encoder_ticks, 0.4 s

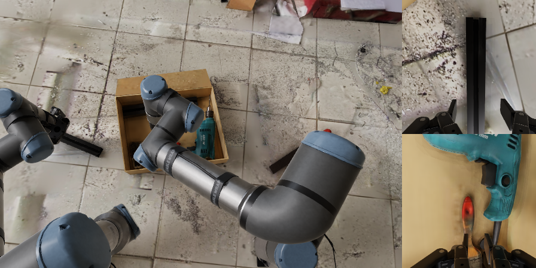R joints -36 -115 -98 -69 103 136, 382 78 64, -29 -3 -96, -95 -11 29, 26. L joints -55 -87 -128 -55 90 148, 404 452 95, 0 0 -100, -92 39 0, 65. Camera 151 2 1069, 25 -6 -97, -1 -100 6
1644,743,937,1261,3215,3600,26,1421,1055,594,1425,3074,3730,65

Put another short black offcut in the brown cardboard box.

1644,793,998,1152,3215,3600,60,1421,1055,594,1425,3074,3730,65
